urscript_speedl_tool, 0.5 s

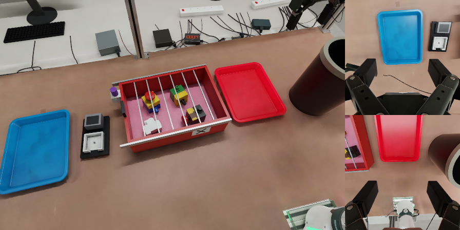R 391 359 499, 5 100 -6, 98 -4 20, 83. L -575 316 307, -2 100 1, 98 2 18, 83. Camera 790, -1 88 48, 100 1 0

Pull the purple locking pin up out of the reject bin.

speedl(in_tool([0.000, 0.000, 0.000, 0.00, 0.00, 0.00]), a=5) # right
rq_move(0) # right
speedl(in_tool([0.028, 0.091, 0.067, -0.05, 0.25, 0.38]), a=5) # left
rq_move(0) # left
